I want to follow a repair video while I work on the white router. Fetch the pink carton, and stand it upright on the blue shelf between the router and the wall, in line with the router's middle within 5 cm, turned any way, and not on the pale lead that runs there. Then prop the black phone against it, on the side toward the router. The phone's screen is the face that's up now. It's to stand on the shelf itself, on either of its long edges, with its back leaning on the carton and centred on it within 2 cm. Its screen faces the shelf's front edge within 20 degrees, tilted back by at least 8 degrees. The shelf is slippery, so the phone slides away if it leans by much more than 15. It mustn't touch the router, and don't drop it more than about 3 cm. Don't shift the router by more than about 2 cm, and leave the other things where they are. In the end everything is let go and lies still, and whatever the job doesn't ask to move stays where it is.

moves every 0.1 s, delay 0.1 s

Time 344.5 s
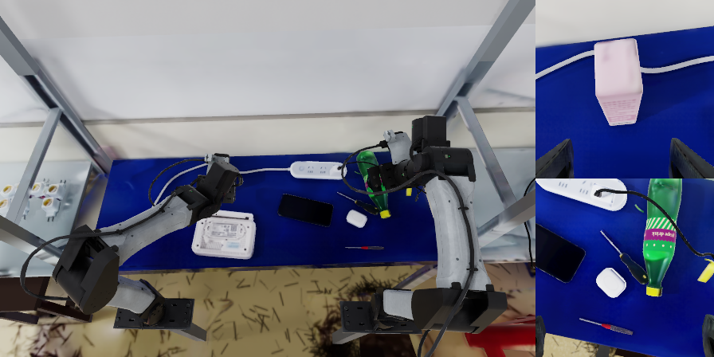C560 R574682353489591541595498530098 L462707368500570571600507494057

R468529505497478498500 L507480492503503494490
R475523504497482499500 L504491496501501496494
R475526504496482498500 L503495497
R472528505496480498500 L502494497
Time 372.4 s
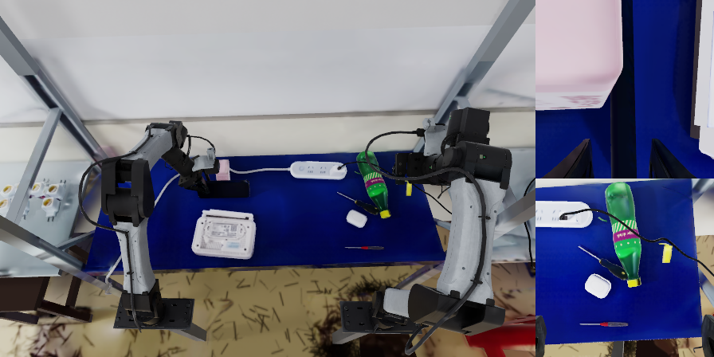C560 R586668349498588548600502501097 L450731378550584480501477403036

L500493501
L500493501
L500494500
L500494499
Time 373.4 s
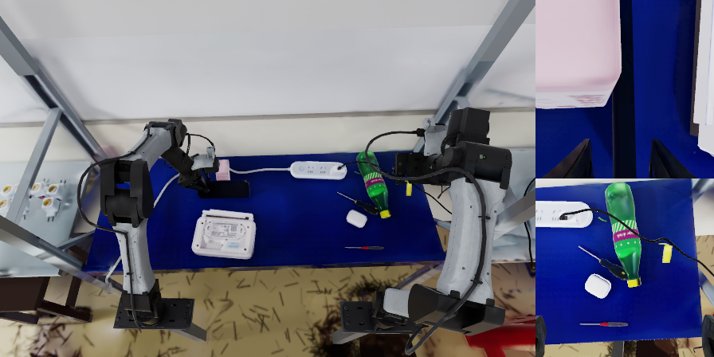C560 R586668349498588548600502501097 L450729378550585481501478402036

hold
L493489502
L486478504
L481468508504500500506
L477466508506500500506
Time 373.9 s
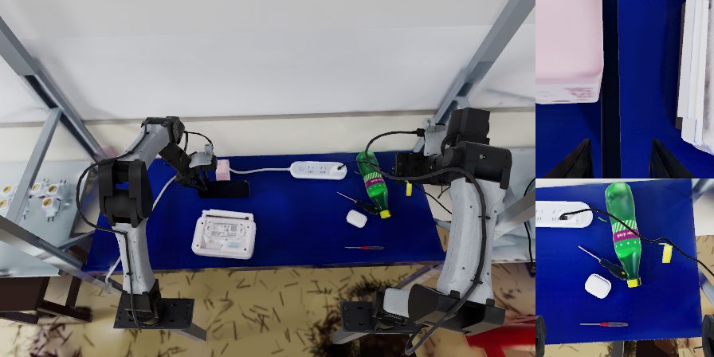C560 R586668349498588548600502501097 L449726377550584479500475403036

L477461498511500500526
L478457490516501500523
L478454480518501501535
L479459476517501501525
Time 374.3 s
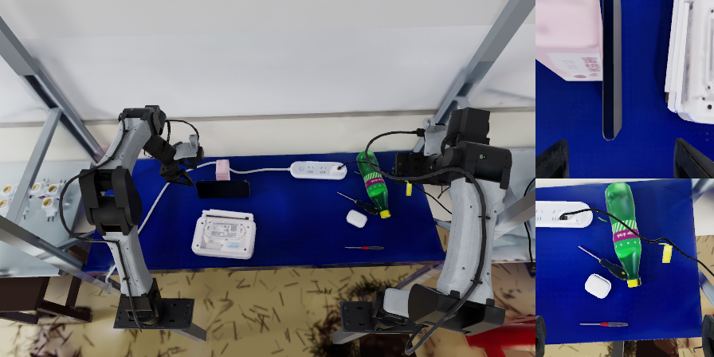C560 R586668349498588548600502501097 L441709376550586491502489401070

L485481484509501501511
L492500493503501500500
L497514497497501500500
L498517498496501500500
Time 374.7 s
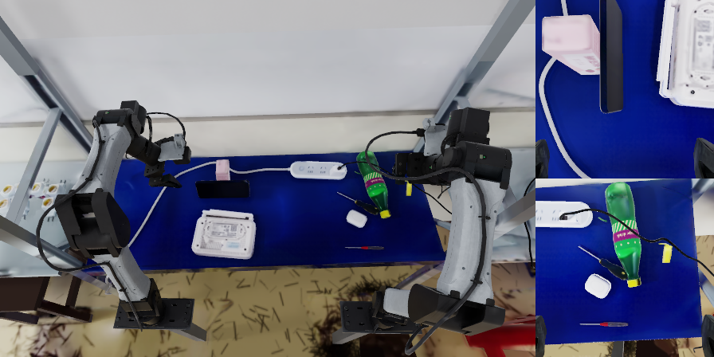C560 R586668349498588548600502501097 L437697372549587504501504400088

L498515499496500500500
L498515499496500500500
L498513500497500500500
L498510501
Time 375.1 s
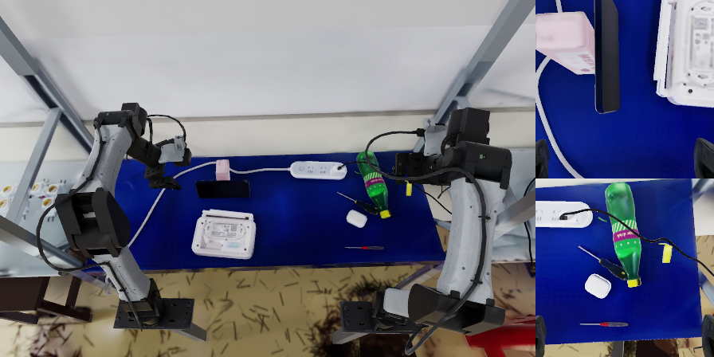C560 R586668349498588548600502501097 L437698371549587502500503400088

L499508501
L499506501
L500503500
hold
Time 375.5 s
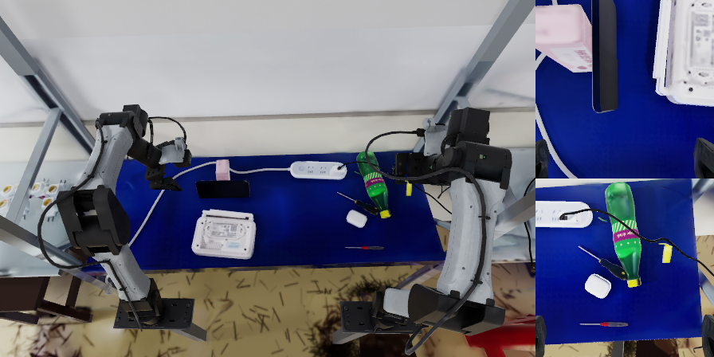C560 R586668349498588548600502501097 L436701371550587501500501400088

hold
hold
hold
hold
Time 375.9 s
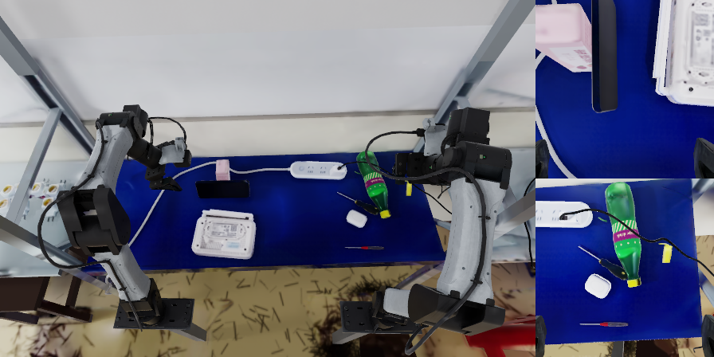C560 R586668349498588548600502501097 L436701371550587501500500400088

hold
hold
hold
hold
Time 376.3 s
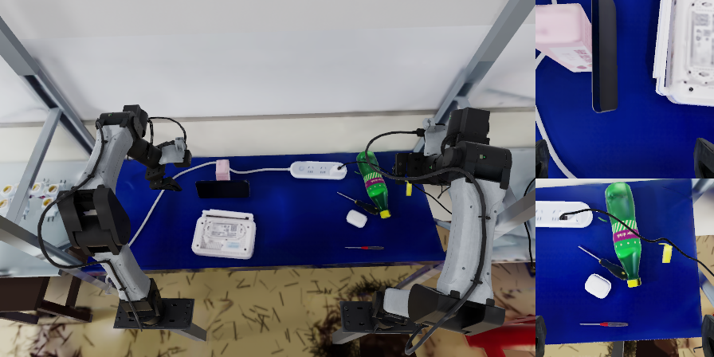C560 R586668349498588548600502501097 L436701371550587501500500400088

hold
hold
hold
hold
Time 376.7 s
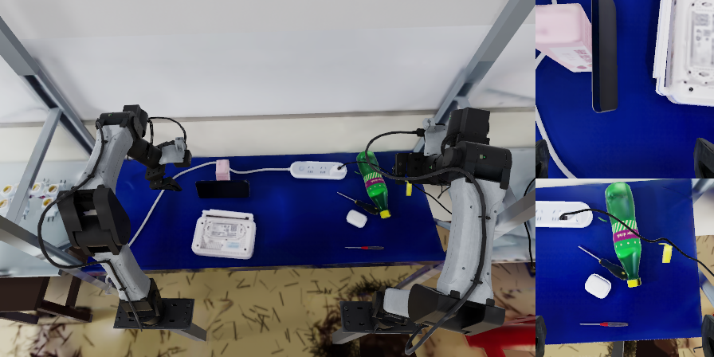C560 R586668349498588548600502501097 L436701371550587501500500400088

done
